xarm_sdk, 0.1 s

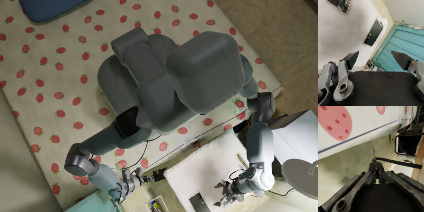R 243 -285 121, 25 69 -68, 23 64 73, 2. L 472 -62 382, 7 -61 -79, 51 -66 55, 92. Camera 124 -184 1516, -19 12 -98, 54 84 0
right.set_servo_cartesian([242.9, -285.0, 121.3, 133.0, 0.0, 160.2])
right.set_gripper_position(16)
left.set_servo_cartesian([471.7, -62.1, 382.3, 145.1, 15.1, 27.1])
left.set_gripper_position(768)

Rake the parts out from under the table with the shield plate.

right.set_servo_cartesian([243.7, -282.8, 121.3, 132.7, 0.0, 160.3])
right.set_gripper_position(0)
left.set_servo_cartesian([471.6, -62.2, 382.5, 145.1, 15.1, 27.0])
left.set_gripper_position(774)
